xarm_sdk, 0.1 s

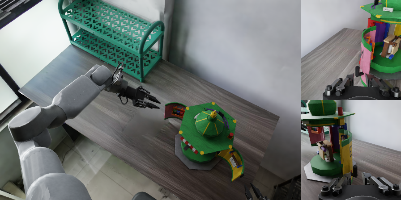R 426 -152 123, 68 65 -34, 69 -73 0, 25. L 537 318 130, 35 -79 -50, -92 -40 0, 27. Camera 62 53 1073, 43 28 -86, 54 -84 0
right.set_servo_cartesian([425.7, -151.7, 123.4, 179.9, -70.1, 43.6])
right.set_gripper_position(241)
left.set_servo_cartesian([536.8, 318.4, 130.0, -180.0, -60.1, -66.5])
left.set_gripper_position(256)

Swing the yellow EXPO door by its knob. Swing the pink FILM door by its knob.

right.set_servo_cartesian([425.6, -151.5, 123.3, 180.0, -70.1, 43.5])
right.set_gripper_position(246)
left.set_servo_cartesian([538.1, 320.3, 128.0, -180.1, -59.9, -66.2])
left.set_gripper_position(251)
